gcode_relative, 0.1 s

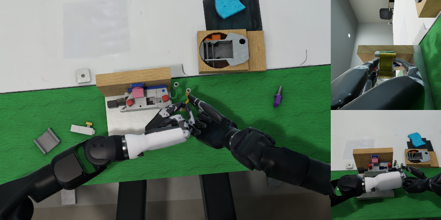R 477 -50 97, 71 70 0, 0 0 -100, 33, tips 6 95 173, 8 146 187, -6 94 121, -25 98 124, -43 98 120. L 457 -32 125, 89 -38 -26, -39 -92 2, 6, tips 5 122 161, 5 155 166, 14 113 108, 34 116 106, 51 119 104. Camera 306 23 1218, 13 -1 -99, -5 -100 0

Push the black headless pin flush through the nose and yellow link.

T1 G91 G1 X-1.4 Y-0.6 Z0.1 A0.0 B0.0 C0.0 S39.5
T2 G91 G1 X0.0 Y0.0 Z0.0 A0.0 B0.0 C0.0 S0.0
